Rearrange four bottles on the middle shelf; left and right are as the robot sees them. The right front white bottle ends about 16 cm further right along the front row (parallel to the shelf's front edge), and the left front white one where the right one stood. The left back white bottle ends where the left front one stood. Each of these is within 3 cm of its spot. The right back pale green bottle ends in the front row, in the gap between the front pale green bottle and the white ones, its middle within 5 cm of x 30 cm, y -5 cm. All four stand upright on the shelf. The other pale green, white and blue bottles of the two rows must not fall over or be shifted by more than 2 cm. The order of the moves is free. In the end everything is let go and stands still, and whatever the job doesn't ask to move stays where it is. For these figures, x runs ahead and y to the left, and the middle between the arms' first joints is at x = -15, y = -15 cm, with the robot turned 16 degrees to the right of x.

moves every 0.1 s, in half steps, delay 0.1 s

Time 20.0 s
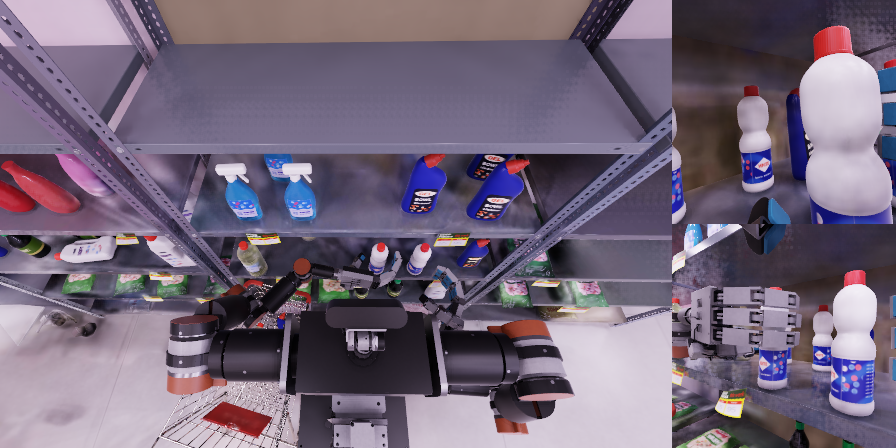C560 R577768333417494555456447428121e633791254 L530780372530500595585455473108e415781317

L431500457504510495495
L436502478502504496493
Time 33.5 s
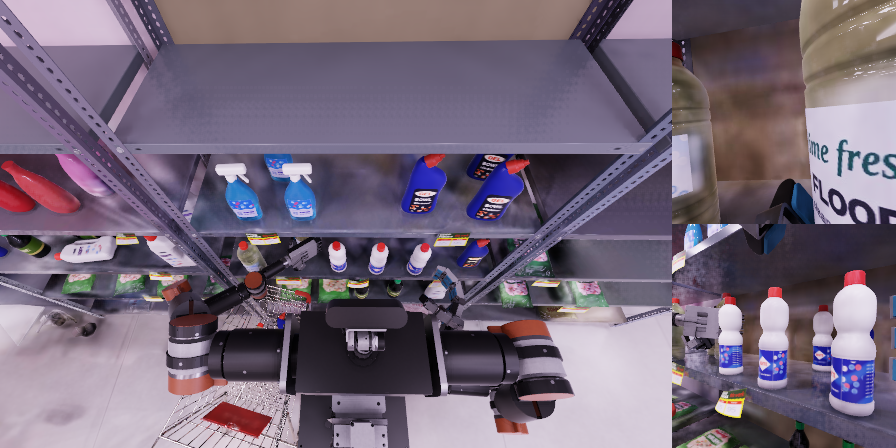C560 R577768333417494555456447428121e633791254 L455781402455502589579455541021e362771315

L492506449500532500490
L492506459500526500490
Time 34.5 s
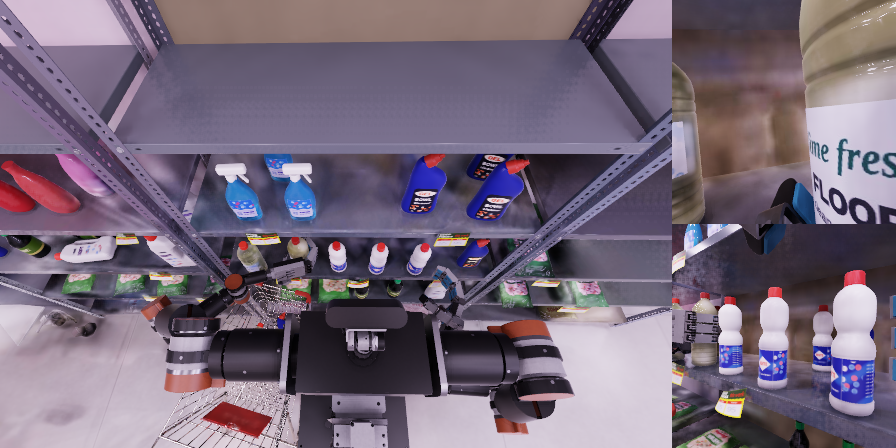C560 R577768333417494555456447428121e633791254 L454784388483502599588455516022e353771304

L500502500500500500537
L500502500500500500513
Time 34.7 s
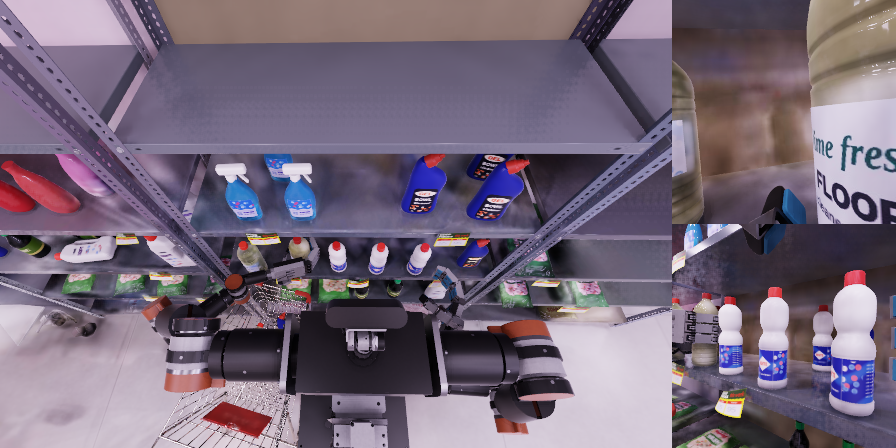C560 R577768333417494555456447428121e633791254 L454784388483502599588455516053e353772304

L500500500500500500506
hold
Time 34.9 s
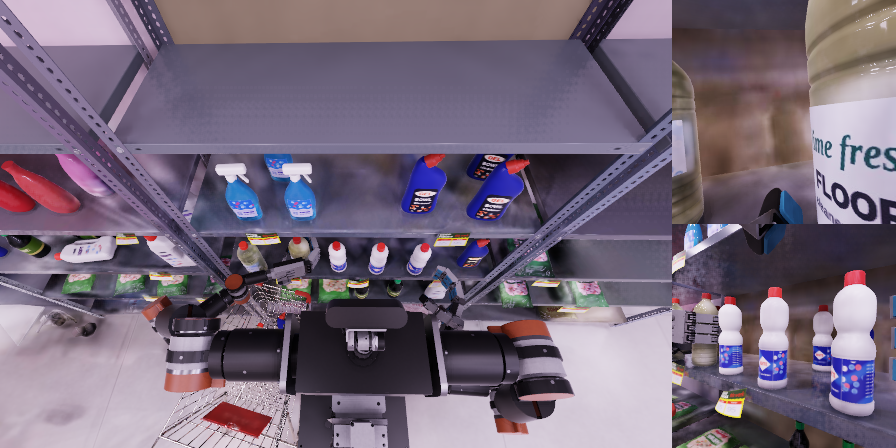C560 R577768333417494555456447428121e633791254 L454785388483502599588455516060e353772304

hold
hold
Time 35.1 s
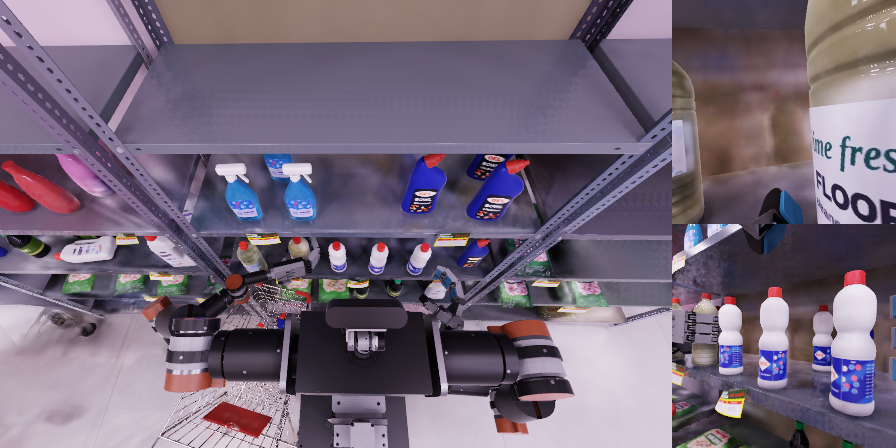C560 R577768333417494555456447428121e633791254 L454784389483502599588455516060e353772304

L500502490500506497516
L498502481500510497516
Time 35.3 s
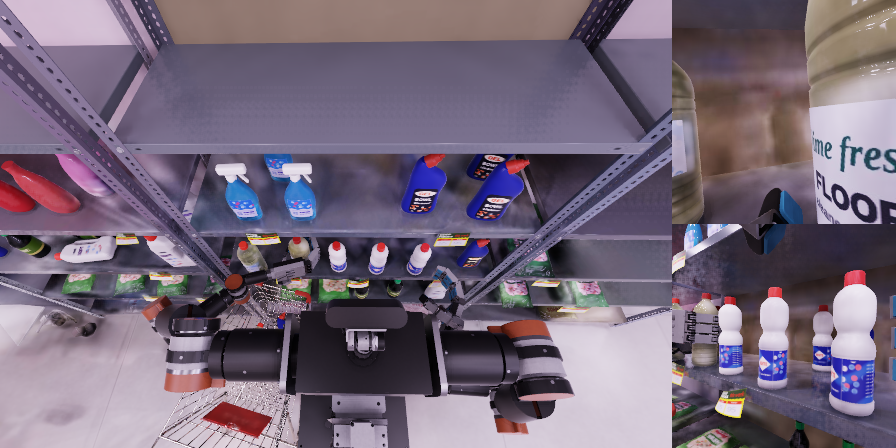C560 R577768333417494555456447428121e633791254 L454784388485502599588454515064e353772303

L493502470499514496531
L491500462501518494526
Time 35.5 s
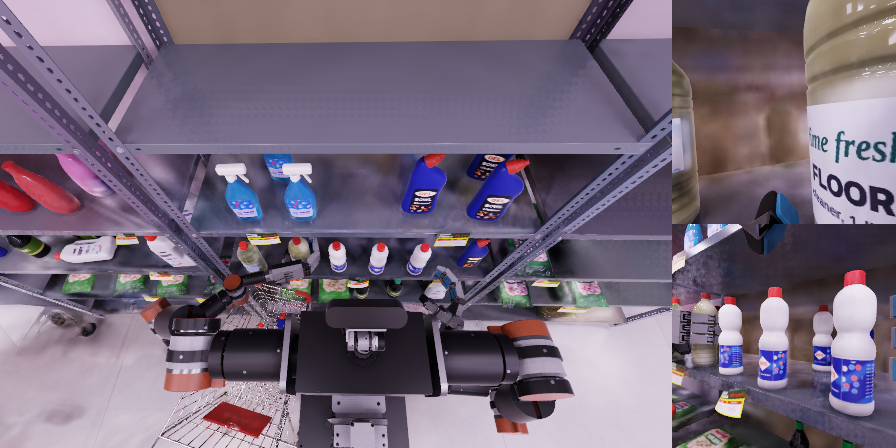C560 R577768333417494555456447428121e633791254 L454785385489502599588453511081e352772302

L489506451501518492531
L487510442501520492522
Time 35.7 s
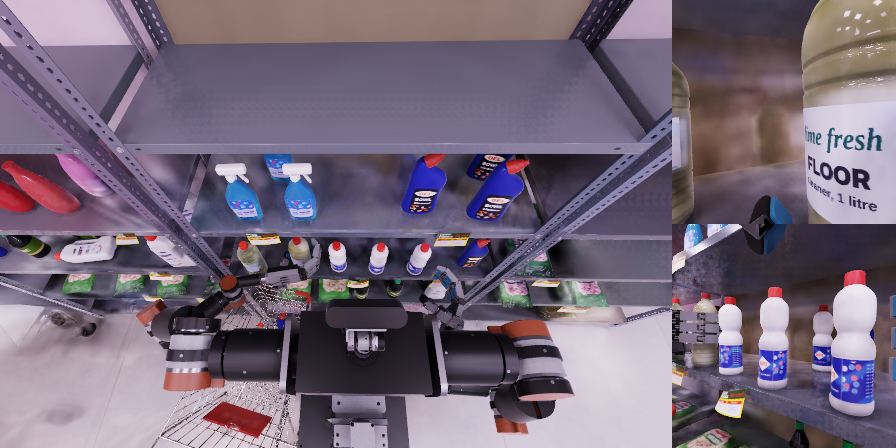C560 R577768333417494555456447428121e633791254 L453784381496501600587451504103e350771299

L491520432498518491510
L497526422498514491500
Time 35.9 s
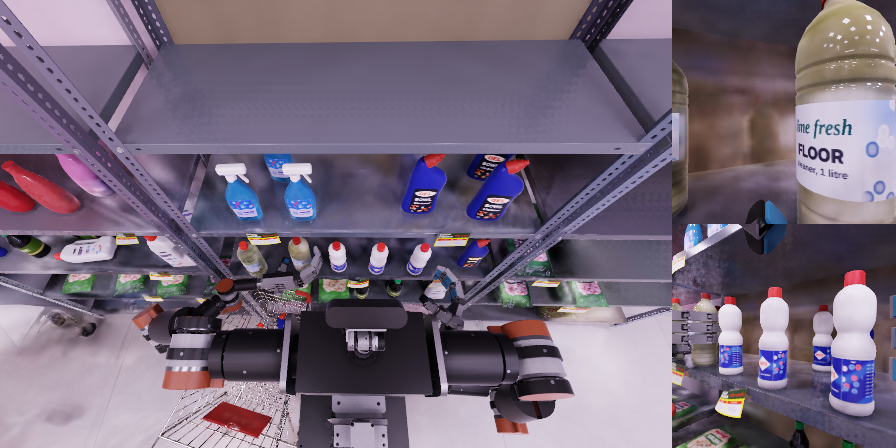C560 R577768333417494555456447428121e633791254 L452786374504501600585448497117e348771295

L499526428498508494500
L502522439498504494500e501516447
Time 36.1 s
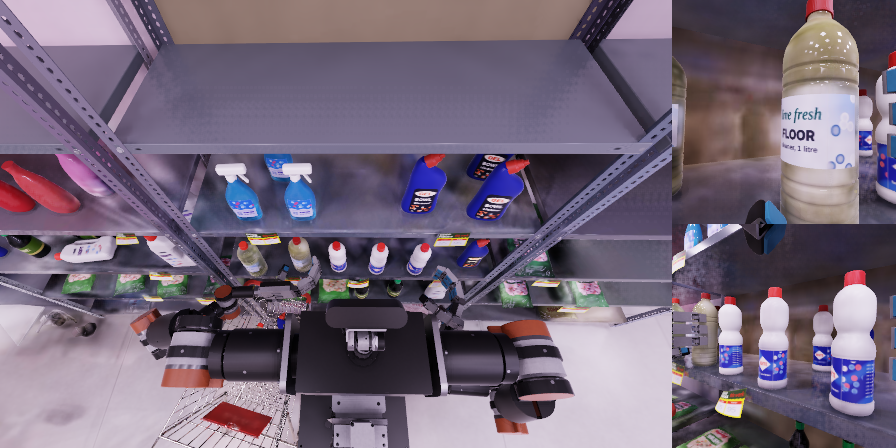C560 R577768333417494555456447428121e633791254 L452788366508501600583445493118e347771291

L502514459e506516458
L499510476
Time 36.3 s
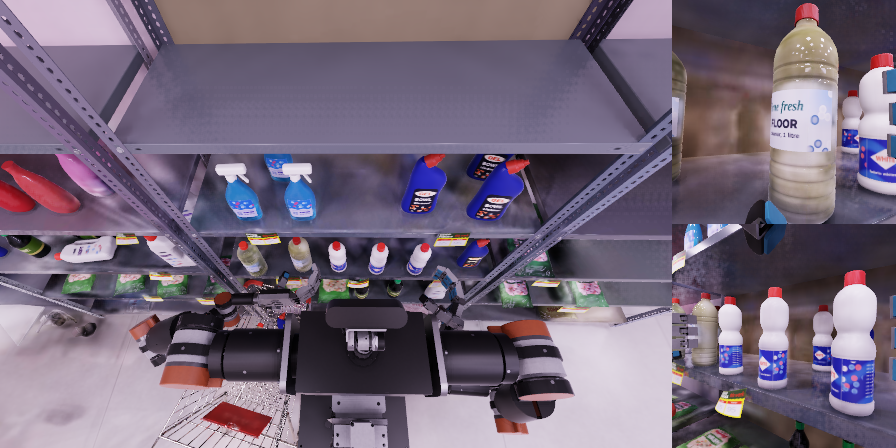C560 R577768333417494555456447428121e633791254 L452790360510501600582444492118e347773286

L502504489
hold
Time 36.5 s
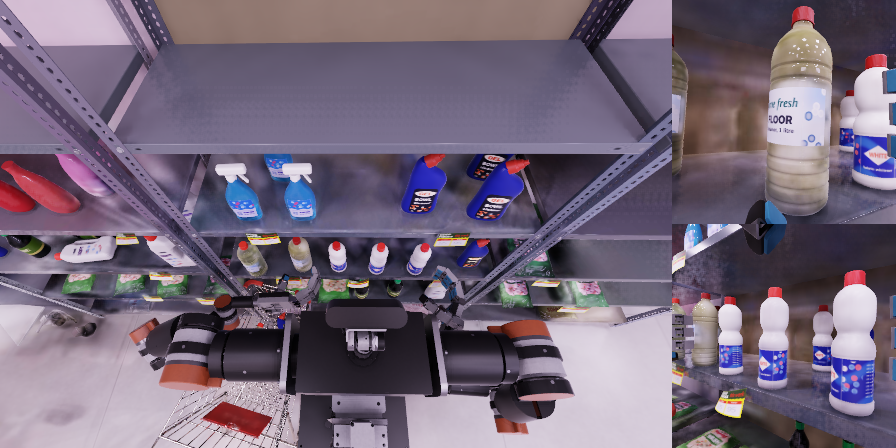C560 R577768333417494555456447428121e633791254 L452791358510501600582443493118e347773284

hold
hold
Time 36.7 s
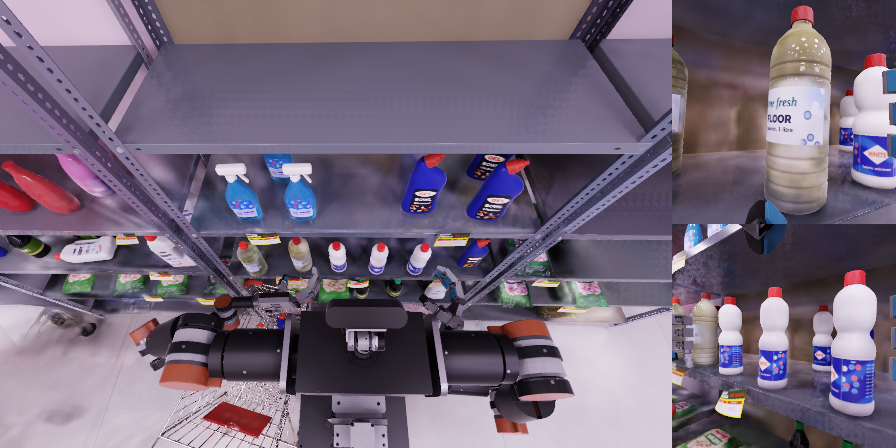C560 R577768333417494555456447428121e633791254 L452791358510501600582443493118e347773284

hold
hold
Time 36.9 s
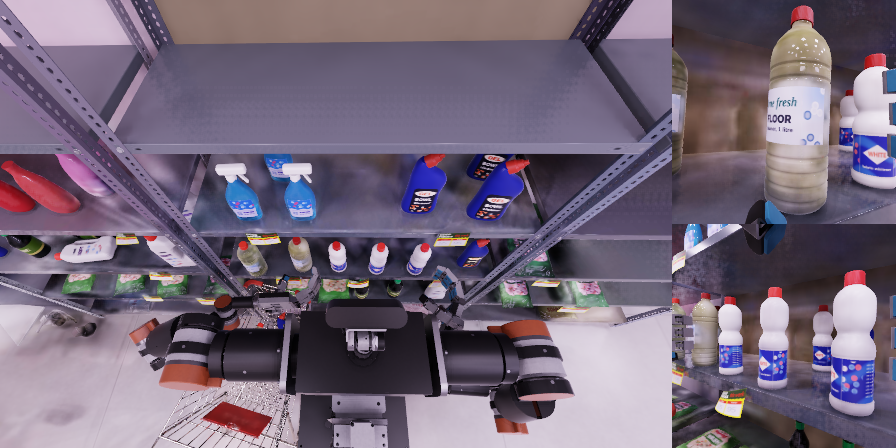C560 R577768333417494555456447428121e633791254 L452791358510501600582443493118e347773284

hold
hold
